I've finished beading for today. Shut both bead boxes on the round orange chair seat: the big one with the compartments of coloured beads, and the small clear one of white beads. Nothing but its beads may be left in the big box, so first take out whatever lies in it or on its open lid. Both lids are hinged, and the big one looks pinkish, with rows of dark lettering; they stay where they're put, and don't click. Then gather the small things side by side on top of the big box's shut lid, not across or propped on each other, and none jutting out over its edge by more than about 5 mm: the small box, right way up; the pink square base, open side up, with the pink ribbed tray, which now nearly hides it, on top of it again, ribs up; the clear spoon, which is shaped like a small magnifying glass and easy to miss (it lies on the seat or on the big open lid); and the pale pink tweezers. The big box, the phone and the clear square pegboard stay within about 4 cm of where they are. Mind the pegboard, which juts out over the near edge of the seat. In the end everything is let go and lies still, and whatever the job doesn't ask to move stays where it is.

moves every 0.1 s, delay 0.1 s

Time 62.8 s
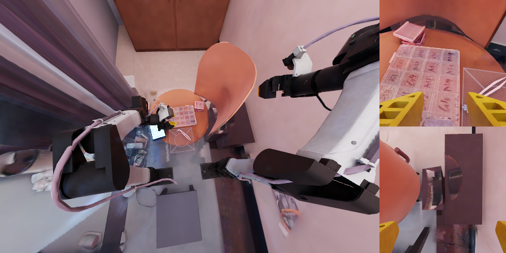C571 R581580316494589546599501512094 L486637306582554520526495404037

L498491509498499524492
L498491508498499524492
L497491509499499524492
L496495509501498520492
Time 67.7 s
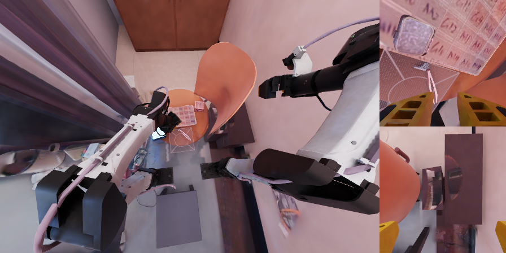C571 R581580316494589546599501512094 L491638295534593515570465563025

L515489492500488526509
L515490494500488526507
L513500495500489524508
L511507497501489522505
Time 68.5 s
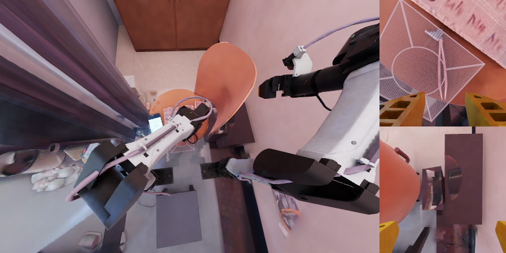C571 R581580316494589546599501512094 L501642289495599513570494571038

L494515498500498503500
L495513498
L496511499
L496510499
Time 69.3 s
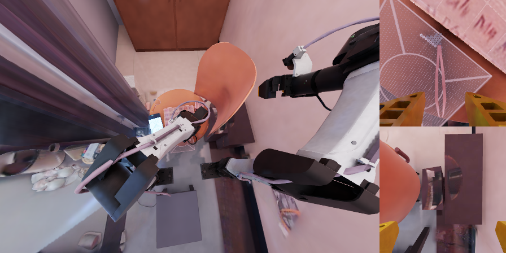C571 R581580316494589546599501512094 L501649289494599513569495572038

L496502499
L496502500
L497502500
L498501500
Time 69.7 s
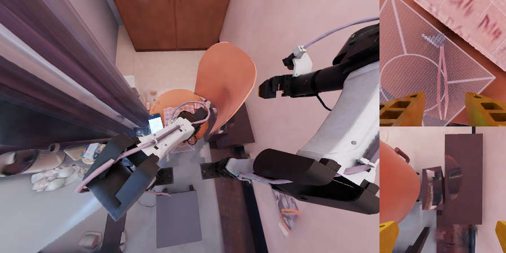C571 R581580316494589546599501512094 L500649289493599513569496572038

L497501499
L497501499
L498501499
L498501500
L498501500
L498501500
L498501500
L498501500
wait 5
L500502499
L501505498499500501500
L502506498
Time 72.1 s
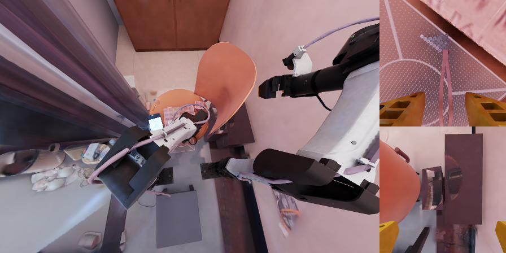C571 R581580316494589546599501512094 L500655288490599510570500572038

L500500500500500500500
hold
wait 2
L500500500500500500495
L500500500500500500495
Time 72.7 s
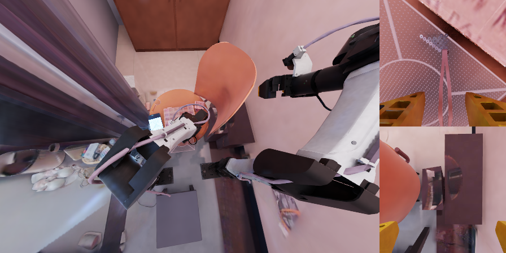C571 R581580316494589546599501512094 L500655289490599510570500572037

L500500499500500500492
L500500499499500500492
L500500499499500500492
L500500499499500500492
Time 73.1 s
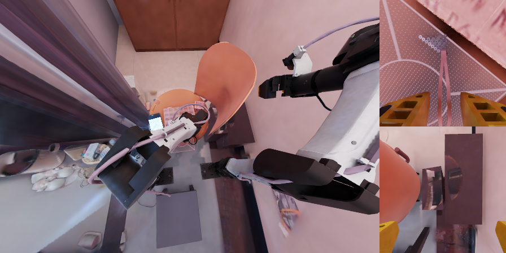C571 R581580316494589546599501512094 L500655289490599510570500572026

L500500499499500500492
L500500499499500500492
L500500499499500500492
L500500499499500500492
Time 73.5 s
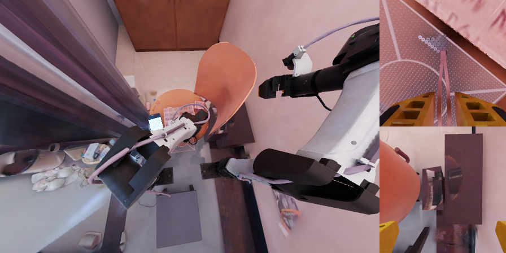C571 R581580316494589546599501512094 L500655289490599510570500572014

L500500499500500500494
L501500499500500500495
L500500499500500500495
L500500499500500500495
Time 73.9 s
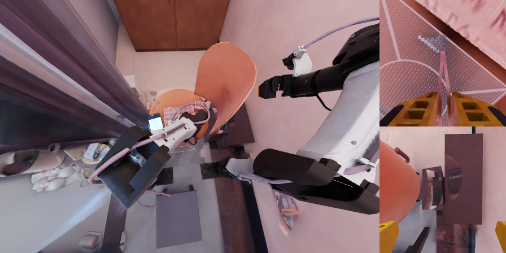C571 R581580316494589546599501512094 L500655289490599510570500572012

L500476499504500496506
L501452500508500493500
L501446511509505492500
L503452524509511492500
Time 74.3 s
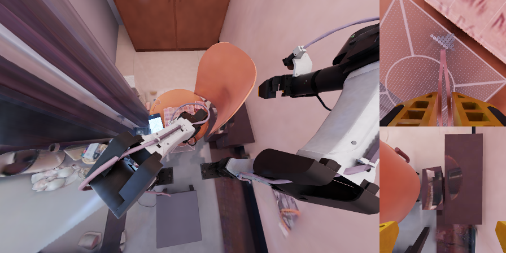C571 R581580316494589546599501512094 L499646287492599514570496571011

L502471535505518496500
L499481539501524499500
L499488542499528501500
L498493541497531502500
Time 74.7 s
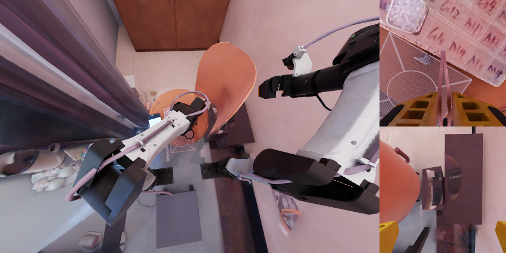C571 R581580316494589546599501512094 L498641299495598517581494559011

L498493541497532502500
L499492542498532501500
L499496540498531501500
L499500537498530501500
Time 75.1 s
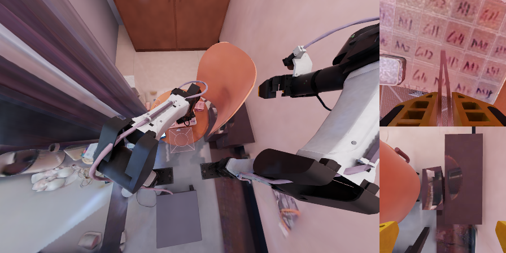C571 R581580316494589546599501512094 L496641312495599513594500534011

L501500525499523500500
L503505515500515498500
L504508509501508497500
L504511508501504497500
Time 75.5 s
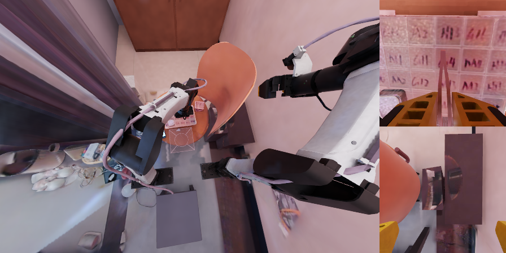C571 R581580316494589546599501512094 L495644317495599512599503517012

L501513504500502498500
L500513501
L500511500
L500510501
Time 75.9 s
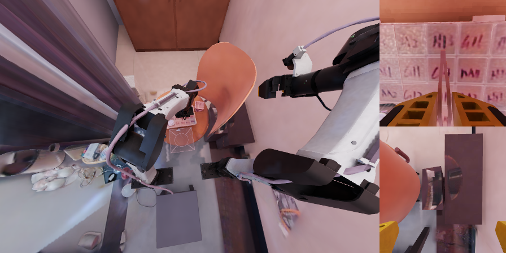C571 R581580316494589546599501512094 L495648318495599513599503515012

L500509501
L500509501
L500509501
L500506501
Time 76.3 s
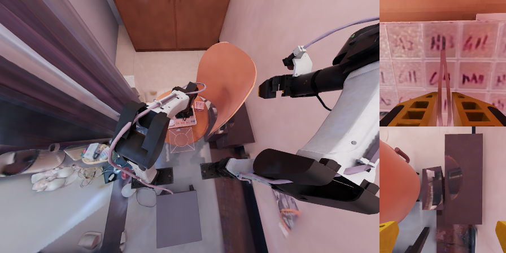C571 R581580316494589546599501512094 L495651318496599513599502515012

L500504501
L499504500
L499504500
L499504500
L499504500
L499504500
L499504500
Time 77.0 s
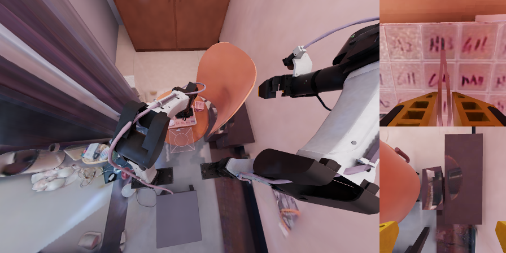C571 R581580316494589546599501512094 L496651318496599513599502515012

L499504500
L499504500
L499501499500500498514
L499498499500500498505
L500498499500500498519
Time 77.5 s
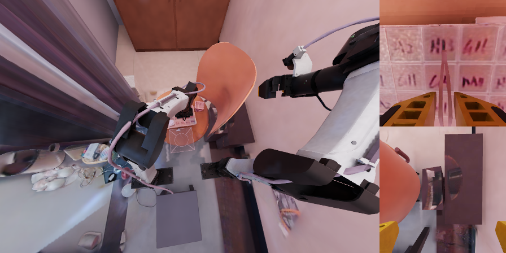C571 R581580316494589546599501512094 L495651319497599513599501515020

L501498498500500499515
L501498498500501499509
L502498498
L502498497
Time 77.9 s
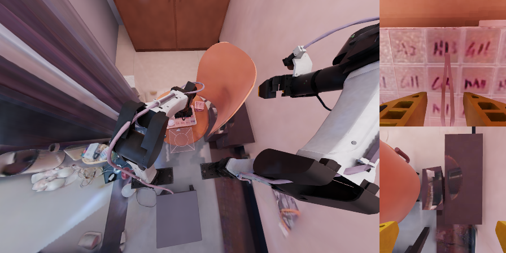C571 R581580316494589546599501512094 L495651319497599514599501516034

L502498497
L503476498504501497500
L503453498508501495500
L490447503509505495500
L479448511510509495500
L478464511507509497500
L474477510503512499500
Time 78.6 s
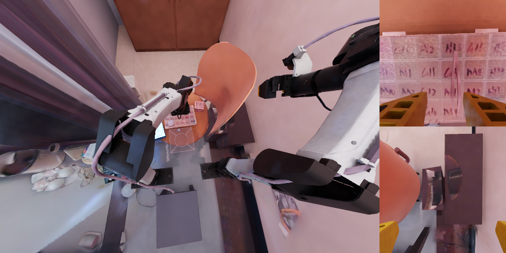C571 R581580316494589546599501512094 L488640320500598519599498513034

L472482511502515500500
L465482515502516500500
L463481518502518500500
L465481521503519500500
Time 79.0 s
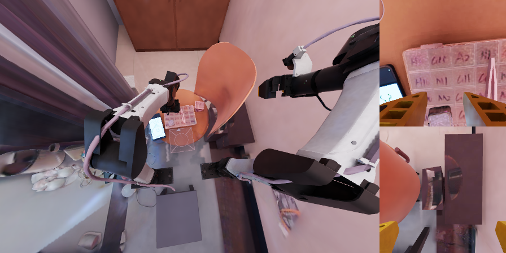C571 R581580316494589546599501512094 L475640322500599516600500502034

L466484522503520500500
L480488515502516499500
L479489514501516499500
L476488516501517499500
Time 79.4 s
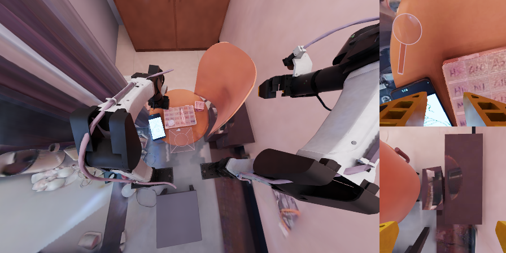C571 R581580316494589546599501512094 L465639326501599515599500488034

L467488521502518500500
L465497520502517500500
L470504518502517500500
L480505514502514500500
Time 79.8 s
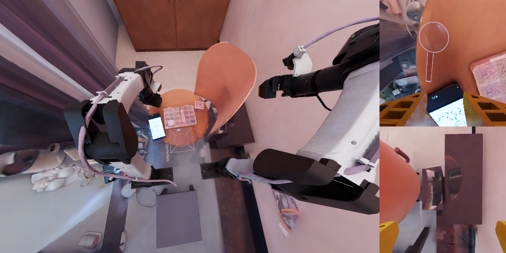C571 R581580316494589546599501512094 L452641330502599512597501475034

L492507513503511499500
L500506513505507499500
L503507510504504498500
L503509504502503498500
